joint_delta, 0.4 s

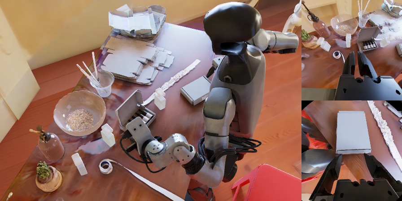R joints 33 -48 -2 -14 7 -11 46, 96 -195 21, 35 59 -73, 86 -50 1, 55. L joints 8 48 61 -41 -24 75 -67, 204 278 185, 72 -35 -60, -40 -91 4, 8. Camera -60 646 1005, 28 -51 -81, -88 -48 0

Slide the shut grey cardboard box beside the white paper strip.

R547625552437473522395499 L578458493483467380489495
